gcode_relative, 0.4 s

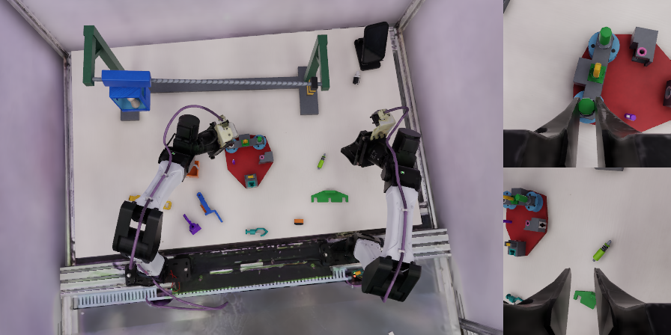R 296 -295 184, 64 45 -62, 17 -87 -46, 25. L 377 43 100, 26 -83 -50, -96 -29 -3, 14. Camera 40 21 1391, 19 -3 -98, -10 -99 1

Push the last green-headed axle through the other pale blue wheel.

T1 G91 G1 X0.0 Y-0.2 Z0.0 A0.2 B0.2 C0.0 S24.4
T2 G91 G1 X-0.4 Y0.4 Z-0.4 A0.1 B0.2 C-0.2 S0.0
